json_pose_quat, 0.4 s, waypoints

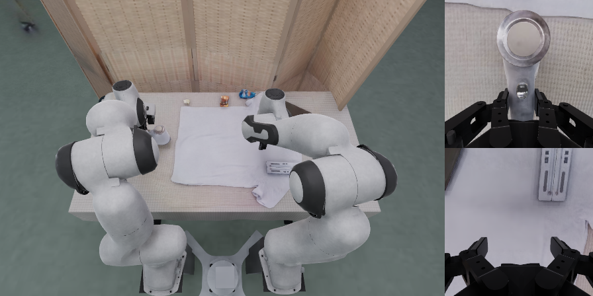R 484 -178 151, 0 0 -100, -100 0 0, 85. L 538 381 124, -1 0 -100, -100 -7 1, 31. Camera -92 30 1129, 48 -2 -88, -1 -100 2
{"right": {"position": [0.484, -0.178, 0.151], "rotation": [0.000, 0.707, -0.707, 0.002], "gripper": 0.085}, "left": {"position": [0.538, 0.381, 0.124], "rotation": [0.001, 0.730, -0.683, -0.003], "gripper": 0.031}}

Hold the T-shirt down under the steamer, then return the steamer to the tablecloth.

{"right": {"position": [0.485, -0.177, 0.149], "rotation": [-0.003, 0.706, -0.709, -0.001]}, "left": {"position": [0.539, 0.415, 0.081], "rotation": [0.003, 0.729, -0.684, -0.001], "gripper": 0.000}}
